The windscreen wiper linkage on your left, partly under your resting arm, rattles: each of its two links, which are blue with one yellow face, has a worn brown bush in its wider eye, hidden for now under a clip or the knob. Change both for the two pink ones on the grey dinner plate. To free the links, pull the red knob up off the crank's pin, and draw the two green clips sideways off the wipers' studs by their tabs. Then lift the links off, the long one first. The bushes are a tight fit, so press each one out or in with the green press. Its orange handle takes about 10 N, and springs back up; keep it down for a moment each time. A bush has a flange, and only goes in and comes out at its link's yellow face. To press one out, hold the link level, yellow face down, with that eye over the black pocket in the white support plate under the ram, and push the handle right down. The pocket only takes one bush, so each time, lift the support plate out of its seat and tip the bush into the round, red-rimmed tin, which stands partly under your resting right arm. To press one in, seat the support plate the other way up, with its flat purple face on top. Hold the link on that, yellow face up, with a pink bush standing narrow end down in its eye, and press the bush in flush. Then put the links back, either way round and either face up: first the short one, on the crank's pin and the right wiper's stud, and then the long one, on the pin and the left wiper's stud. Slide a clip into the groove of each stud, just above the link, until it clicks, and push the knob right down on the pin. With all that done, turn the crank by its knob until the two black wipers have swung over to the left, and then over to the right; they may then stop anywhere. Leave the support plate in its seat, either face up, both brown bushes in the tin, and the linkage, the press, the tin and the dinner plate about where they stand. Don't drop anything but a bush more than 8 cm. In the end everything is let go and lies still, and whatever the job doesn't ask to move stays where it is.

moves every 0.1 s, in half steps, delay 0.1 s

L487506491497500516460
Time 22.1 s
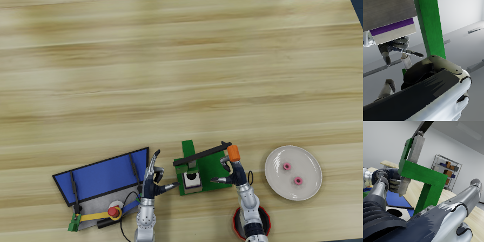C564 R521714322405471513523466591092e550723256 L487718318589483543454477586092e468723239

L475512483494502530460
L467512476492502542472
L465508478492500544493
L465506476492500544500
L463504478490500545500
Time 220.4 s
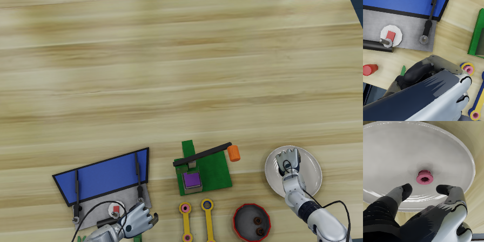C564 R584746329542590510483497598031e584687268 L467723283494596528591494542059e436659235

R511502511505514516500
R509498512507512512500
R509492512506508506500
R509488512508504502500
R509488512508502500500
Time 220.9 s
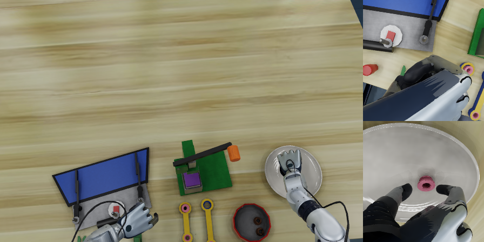C564 R585748329534594506490497599031e584689268 L467723283494596528591494542059e436659235

R509486512508502500500
R509486510506502498500
R506490508506502498500
R506492506
R504492506
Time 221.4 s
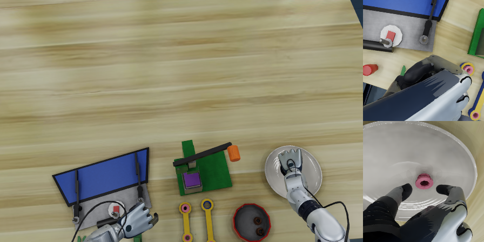C564 R585747330534594509491494599031e584689268 L467723283494596528591494542059e436659235

R502496502
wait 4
R498506500
R500512500
R500512500
R500518496
R498522494
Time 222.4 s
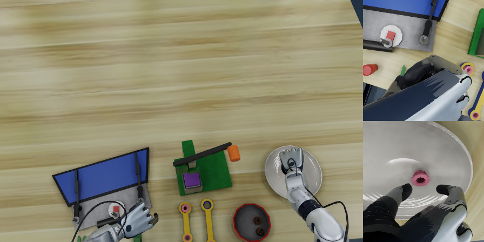C564 R586747331535593510491492599031e583690268 L467723283494596528591494542059e436659235

R496522494
R498520494
R498522494
R498522494
R498516494
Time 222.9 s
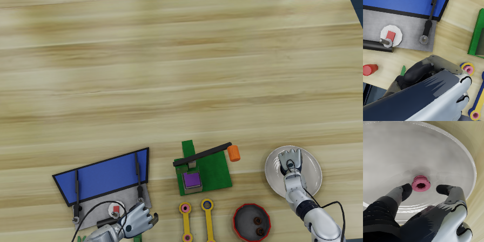C564 R586750331535593511491492599031e582691269 L467723283494596528591494542059e436659235

R500512494
R498510494
R498510494
R498510492
R498508494
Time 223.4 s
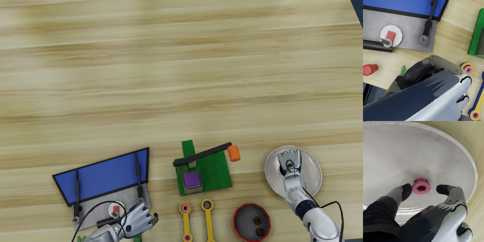C564 R586751331535593510491492599031e582692269 L467723283494596528591494542059e436659235

R498506496
R500504498
hold
hold
hold
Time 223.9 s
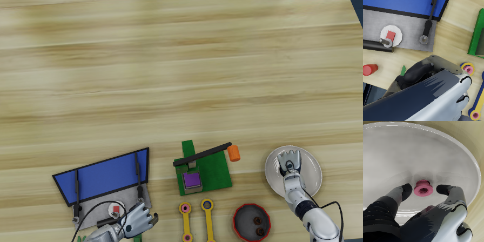C564 R586752330535593510491493599031e582692269 L467723283494596528591494542059e436659235

hold
R500500500500500500466
R500500500500500500466
R500500500500500500479
R500500500500500500479
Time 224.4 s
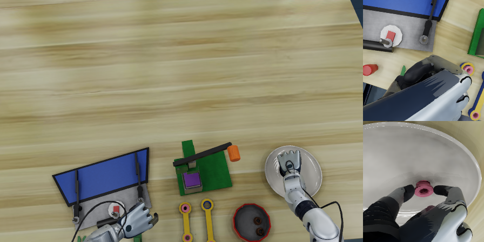C564 R586752330535593510491493599024e582692269 L467723283494596528591494542059e436659235

R500500500500500500479
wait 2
R500488500
R500478500
R500470500
R500468502504500496490
R498470502507496490490
R496472502511492485490
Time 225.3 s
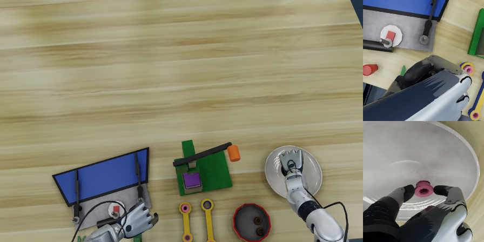C564 R586748329535593509491494599024e583690268 L467723283494596528591494542059e436659235

R484470507515488481490
R474466509517484479490
R451464511517478477490
R432464510517474477490
R440470509513480483490
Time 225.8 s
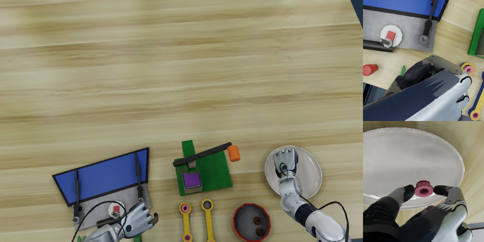C564 R580743330546586522479487597024e584688268 L467723283494596528591494542059e436659235

R434480504509478489490
R426486500506474492490
R414488499506468492490
R412494495502466494490
R413498489498466496490
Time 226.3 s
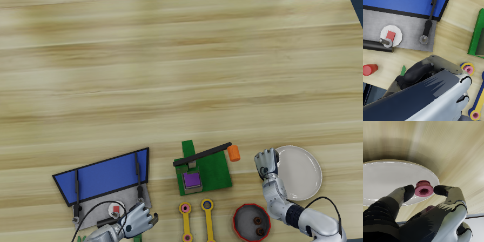C564 R564741330547581535458485589024e581689271 L467723283494596528591494542059e436659235

R421500484496468496490
R422502474494466500490
R422504466492464502490
R430502466492466502490
R432500460492466504490e502504496
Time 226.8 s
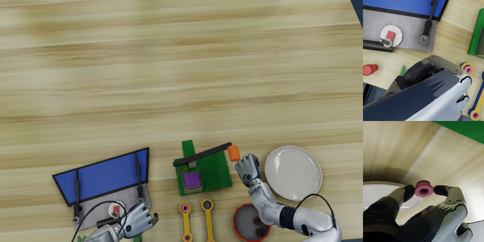C564 R550742325539583540440490579024e580689273 L467723283494596528591494542059e436659235

R431498452490466505490e504504494
R433494452492468506490
R435492452492470506490
R439494443492470506490
R443498441490470507490
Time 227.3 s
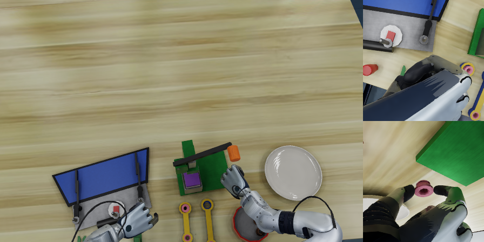C564 R537743315527587541424493565024e580689272 L467723283494596528591494542059e436659235

R441496441490470507490
R439498439490470507490
R439500443492470506490
R443502451492472506490
R462500470496482504490
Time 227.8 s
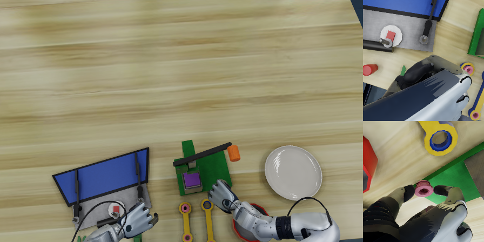C564 R526744303516591539413494549024e579690273 L467723283494596528591494542059e436659235

R469500476496484504490
R469502480496486504490
R467504478496484504490
R469506484498486504490
R477506489498488502490
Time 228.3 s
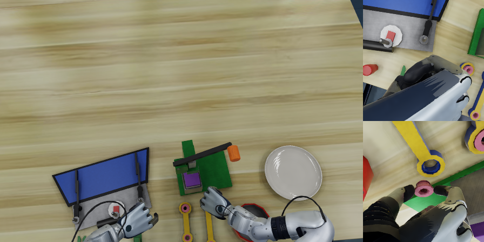C564 R519746298510593536408495539024e577692274 L467723283494596528591494542059e436659235

R479506491498488502490
R485508491498488502490
R486508493498490504490
R488510497498490504490
R492512496498490502490
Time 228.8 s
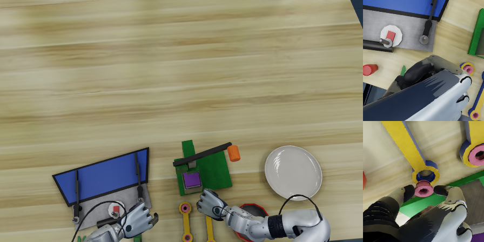C564 R517748297507593536406494534024e575693275 L467723283494596528591494542059e436659235

R494512496498492502490
R494506494498494502490
R494500494
R496498494
R494498494
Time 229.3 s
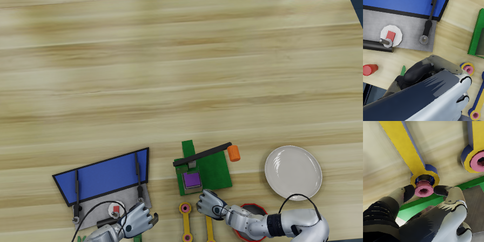C564 R517750297506593535405494530024e575693275 L467723283494596528591494542059e436659235

R496496496
R496496496
R496496496
hold
hold
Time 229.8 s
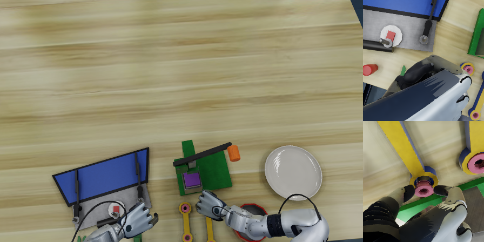C564 R516749297505594535405494530024e575693275 L467723283494596528591494542059e436659235

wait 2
R500502502
R498506502
R498508502
R498510502
R500510500
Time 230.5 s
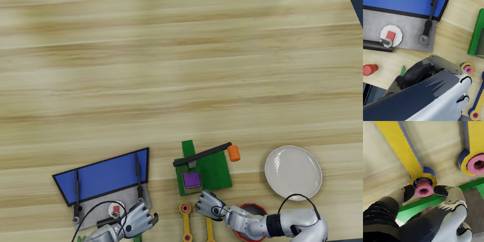C564 R516750297505594535405494530024e574694276 L467723283494596528591494542059e436659235

R500510500
R500508500
R500506500
R500504498
R500504498
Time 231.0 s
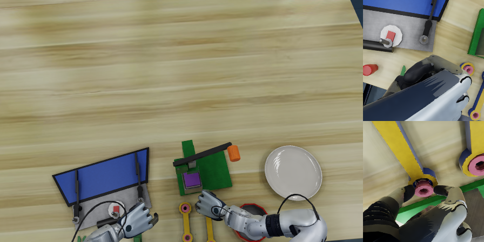C564 R516751297504593535405493530024e574694275 L467723283494596528591494542059e436659235

R500504498
R500504498
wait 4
R500502498500500500514 L522520505498506498471
R500502498500500500509 L547538509496514496471
R500502498500500500508 L559550513494518496487
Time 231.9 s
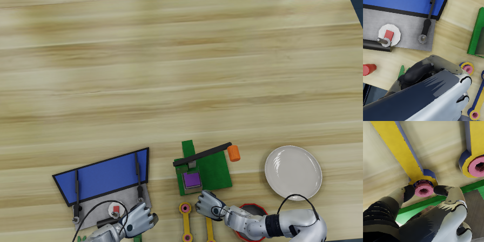C564 R516751297504593536405493529025e574695275 L469725283496596527591493541040e435662237

R502494498 L560546505494520498500
R502486498 L562542499492520500500
R502480498 L566540492492520498500
R498472500498500502500 L567540488492522498500
R498470502496502504500 L567542484492522500500
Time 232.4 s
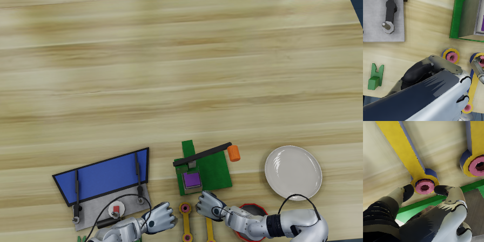C564 R516750296505594535405494530026e575694275 L484735284503598522596491528032e433679245

R498468502494504506500 L567540482492522500500
R498466502487510511500 L557550483490522501500
R498466502481514515500 L549562485490522503500
R498470504481514515500 L535560488492520504500
R496468506477516517500 L520536493496512504500
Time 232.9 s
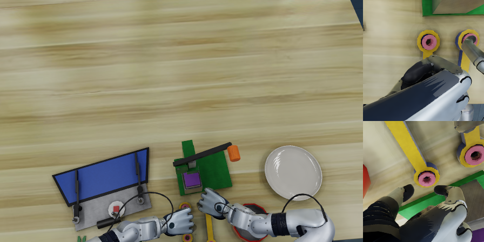C564 R517745296503597525407493536026e577690275 L497746281506599514599492513032e437692253

R495466510471520520500 L506514496498506502500
R493458512465522522500 L504500498
R491454513465522524500 L508498498
R489446513465520524500 L508496498
R487440511465518526500 L508496498
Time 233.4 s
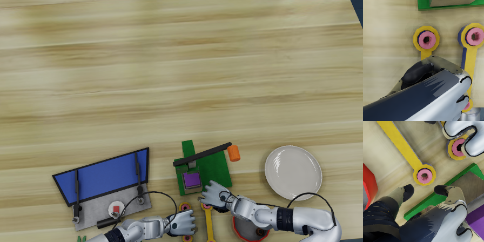C564 R517739297492600502415493551026e579686274 L498750281504599512599494510032e439695255

R484432507463516526500 L506496498
R486428503463516528500 L506496498
R486422497464512530500 L504498498
R486418493466510530500
R483414491466508532500
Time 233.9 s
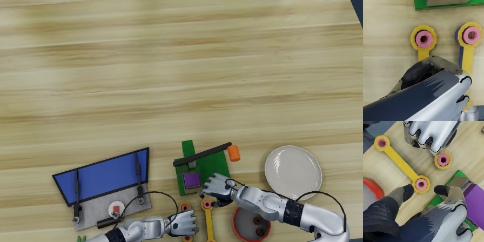C564 R515727296474593476423495563026e582682272 L499749280505599513599493509032e439695255

R483414491466506532500
R486414495466502534500
R488416499468500534500e506500492
R502414498468498536500e511500485
R514412495470500540500
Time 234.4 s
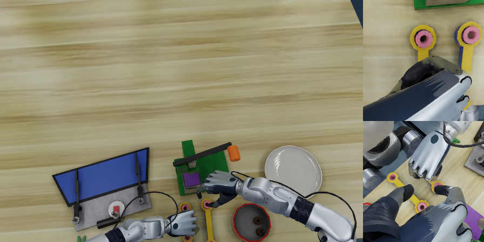C564 R513712293455575452425497566026e584679270 L499749280506599513599493509032e439695255

R530410492474500539500
R539414488478502537500
R535428488484502529500
R537428490488504529500
R542424494488506529500
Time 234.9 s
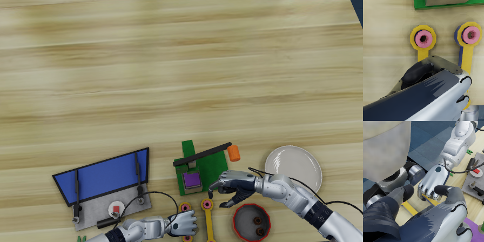C564 R520698291440553440427494568026e588677263 L499749280506599513599493509032e439695255

R548418495486508529500
R544414506488510529500
R541414514488512529500
R539412520488514529500
R529434516493512520500
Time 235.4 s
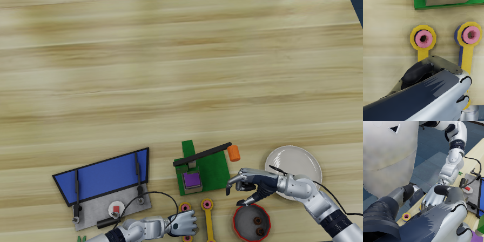C564 R529683290428533439433490573026e591672256 L499749280506599513599493509032e439695255

R521432523493512520500
R520426531491514523500
R520422535491516525500
R512424541487518525500
R503422548485520527500
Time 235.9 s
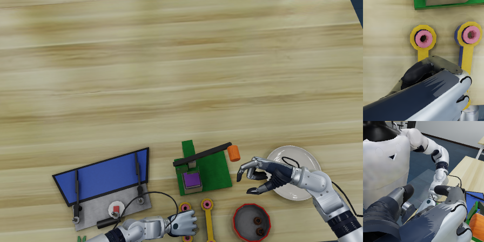C564 R533671296419517443441487580026e591670254 L499749280506599512599493509032e439695255

R498438540489516521500
R490446543487518523500
R482448543485520523500
R486454535489516521500
R483462527489516519500
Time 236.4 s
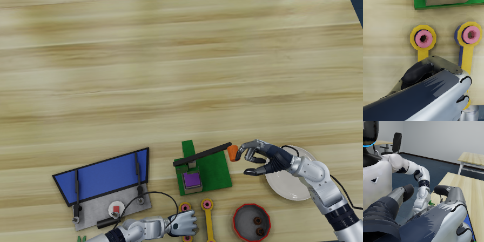C564 R531661305412499453453489588026e589670258 L499749280506599512599493509032e439695255

R479468523491516519500
R475468521491514519500
R483472515495510514500
R485476511497510512500
R486478505497510512500
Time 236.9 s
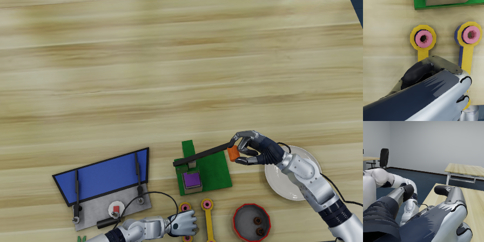C564 R526657310408486464464493593026e588671261 L499749280506599512599493509032e439695255

R484478503497508512500
R484478503499508512500e498514508
R484480503499508512500e497516510
R486478501499508512500
R492476498502506508500
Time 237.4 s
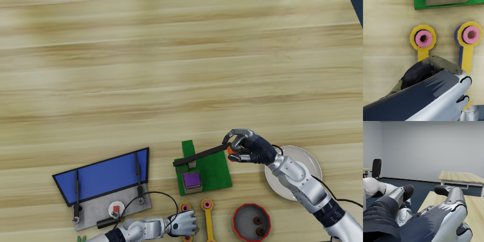C564 R523656311407477470470495595026e588673263 L499749280506599512599493509032e439695255

R496484500502504504500
R500486500
R502486498
R502484498
R502484498
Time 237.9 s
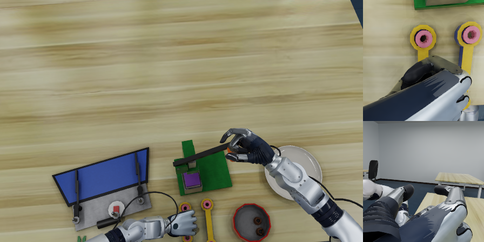C564 R522656311407477471472495596026e588673263 L499749280506599512599493509032e439695255

R502488500
R502492498
R502496500
R500498500
hold
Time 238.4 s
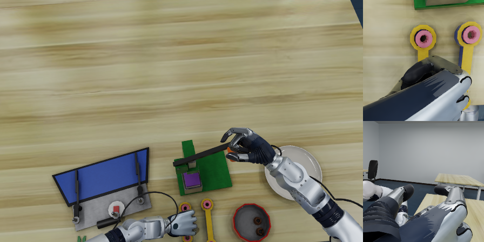C564 R522654311407476471472493596026e588673263 L499749280506599512599493509032e439695255

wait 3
L500506500
L500512500
L498512502
L496514502
L498516502
L498514502
L498514502
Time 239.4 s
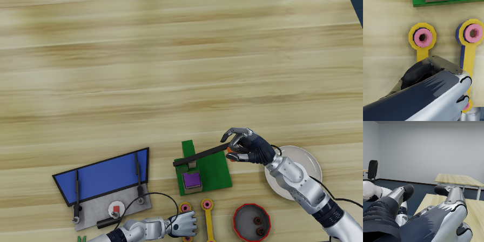C564 R522654311407476471472493596026e588673263 L499752280506599512599493508032e440696255

L496516502
L498514502
L496508502
L498504502
hold
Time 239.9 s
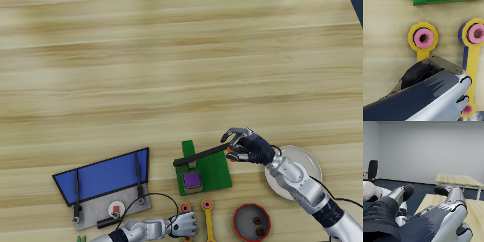C564 R522654311407476471472493596026e588673263 L499754280506599512599493508032e440698256

hold
hold
hold
L498500500500500500468
L500500500500500500468
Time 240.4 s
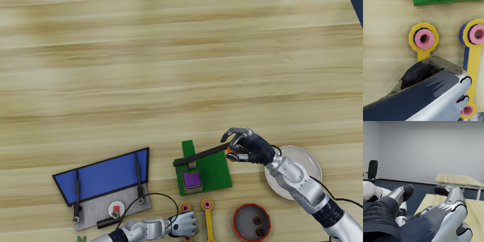C564 R522654311407476471472493596026e588673263 L499754280506599512599493509015e440697255

L500500500500500500488
L500500500500500500488
L500500500500500500488
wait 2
L500472500500498500490
L500446500502496500490
L504406496506494494490
L510386493509492489490
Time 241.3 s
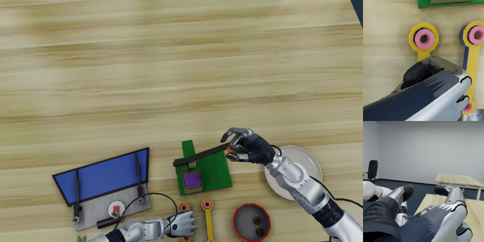C564 R522654311407476471472493596026e588673263 L498748280504599514599494511015e438694255

L518386501507494488490
L527396509505498488490
L539422518504500492490
L543444522
L546472536498496502490
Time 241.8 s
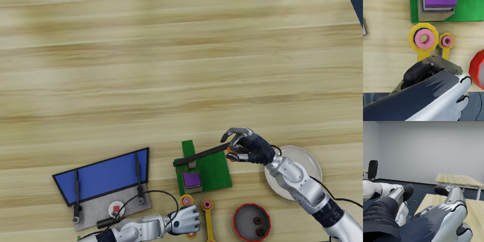C564 R522654311407476471472493596026e588673263 L504728282510598519599488512015e437686256

L537492550498492508490
L517502553497490510490
L499506548496492508490
L488504543498494504490
L492502540
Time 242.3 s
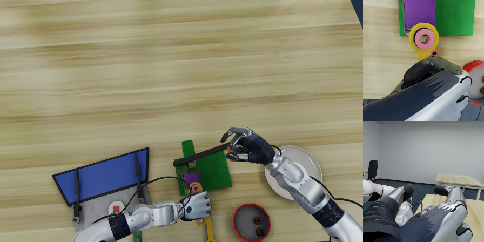C564 R522654311407476471472493596026e588673263 L508728291504598518598493516015e442689264

L494498538
L496496534
L496496528
L497496524
L497494522
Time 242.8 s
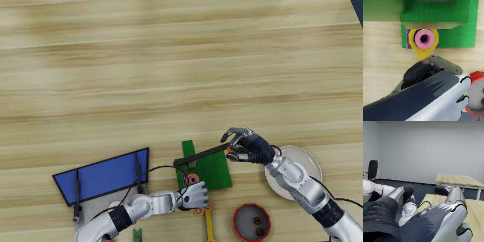C564 R522654311407476471472493596026e588673263 L506729298503598517598494517015e443688266

L499494522
L499492522
L499494522
L499492516
L501492510
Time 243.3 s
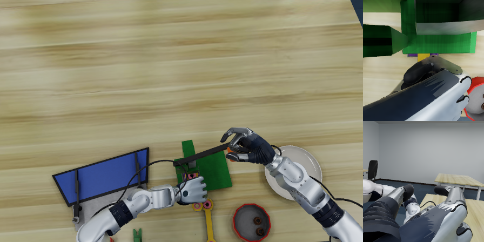C564 R522654311407476471472493596026e588673263 L505729301503599517598494517015e444688268

L502490506
L502490508
L502490508
L502492506
L504494502
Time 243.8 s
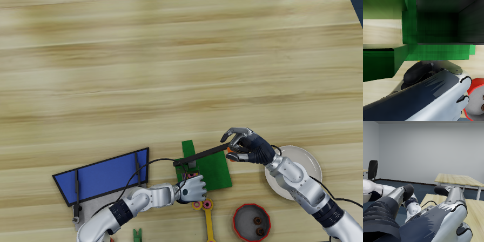C564 R522654311407476471472493596026e588673263 L505729302504598517598494517015e444687268

L502496502
L502496502
hold
hold
hold
